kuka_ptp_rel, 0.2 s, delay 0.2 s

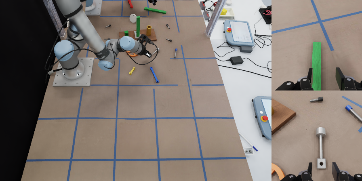R joints 72 -73 139 -179 -55 -57, 522 -249 54, 46 45 -77, 70 -72 0, 39. L joints -76 -109 -129 0 71 24, 603 297 91, 57 -19 -80, -29 -96 3, 43. Camera 426 -1138 1018, 0 51 -86, 100 -1 0

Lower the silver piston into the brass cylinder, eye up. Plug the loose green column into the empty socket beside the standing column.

R: PTP_REL {A1 -0.02, A2 0.07, A3 0.02, A4 -0.11, A5 0.06, A6 -0.07}
R: GRIP(38.1)
L: PTP_REL {A1 0.09, A2 -0.15, A3 0.16, A4 -0.08, A5 -0.26, A6 0.34}
L: GRIP(43.6)
